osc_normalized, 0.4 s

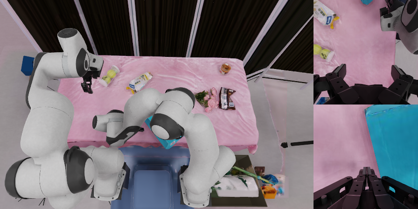R 260 93 43, 18 -66 -73, 22 -69 69, 1. L 367 330 370, -3 0 -100, -100 1 3, 85. Camera -147 -28 1199, 46 3 -89, 7 -100 1

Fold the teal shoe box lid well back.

[0.003, -0.001, -0.002, -0.001, 0.003, -0.003, 0.99, -0.008, -0.003, 0.003, 0.003, -0.006, 0.000, -1.00]
